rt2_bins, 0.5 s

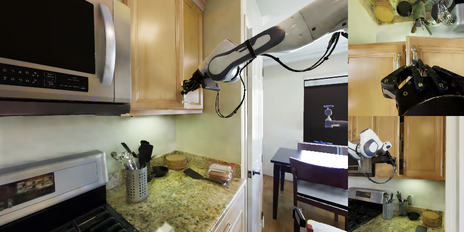R 675 -50 602, 85 -8 -52, 10 99 1, 15. Camera 165 602 491, 67 -74 -3, -74 -67 -2

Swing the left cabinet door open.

0 55 181 128 128 128 107 255
